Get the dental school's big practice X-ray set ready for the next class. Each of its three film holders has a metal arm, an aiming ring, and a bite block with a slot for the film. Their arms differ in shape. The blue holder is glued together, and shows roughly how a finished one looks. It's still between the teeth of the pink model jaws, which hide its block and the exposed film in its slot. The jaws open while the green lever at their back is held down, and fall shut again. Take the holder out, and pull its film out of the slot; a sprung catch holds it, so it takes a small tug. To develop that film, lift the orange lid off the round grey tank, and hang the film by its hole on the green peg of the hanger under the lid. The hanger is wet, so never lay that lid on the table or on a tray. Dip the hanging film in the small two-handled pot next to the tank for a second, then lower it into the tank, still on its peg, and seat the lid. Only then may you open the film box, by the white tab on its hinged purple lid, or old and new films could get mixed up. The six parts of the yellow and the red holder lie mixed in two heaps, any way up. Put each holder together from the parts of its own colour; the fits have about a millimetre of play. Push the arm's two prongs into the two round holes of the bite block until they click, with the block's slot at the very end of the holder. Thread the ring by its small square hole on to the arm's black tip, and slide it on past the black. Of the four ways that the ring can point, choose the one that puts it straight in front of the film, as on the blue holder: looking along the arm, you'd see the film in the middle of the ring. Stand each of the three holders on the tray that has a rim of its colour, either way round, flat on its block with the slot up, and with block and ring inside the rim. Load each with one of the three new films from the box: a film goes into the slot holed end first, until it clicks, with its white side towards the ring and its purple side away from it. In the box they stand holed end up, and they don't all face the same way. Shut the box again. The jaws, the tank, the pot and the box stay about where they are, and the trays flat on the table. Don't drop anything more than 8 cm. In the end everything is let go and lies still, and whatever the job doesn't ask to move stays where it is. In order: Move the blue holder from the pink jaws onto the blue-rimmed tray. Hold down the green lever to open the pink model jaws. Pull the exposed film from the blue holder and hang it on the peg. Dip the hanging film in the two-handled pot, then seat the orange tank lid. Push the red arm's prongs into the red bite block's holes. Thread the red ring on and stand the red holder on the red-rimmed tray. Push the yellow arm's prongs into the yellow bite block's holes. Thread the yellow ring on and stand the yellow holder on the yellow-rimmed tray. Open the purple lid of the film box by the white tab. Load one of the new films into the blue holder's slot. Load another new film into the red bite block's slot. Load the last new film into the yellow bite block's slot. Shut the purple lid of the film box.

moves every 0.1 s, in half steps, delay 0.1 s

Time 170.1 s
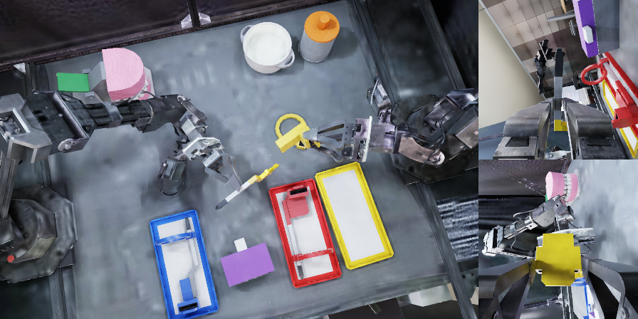C576 R533678304405525518475403502044 L502690279557494418473404488008

R517536499518492501490 L506502504492496502493
R514534496516492501490 L502502504494498501493
R511528495515492500490 L501504502
R507524492513492499490
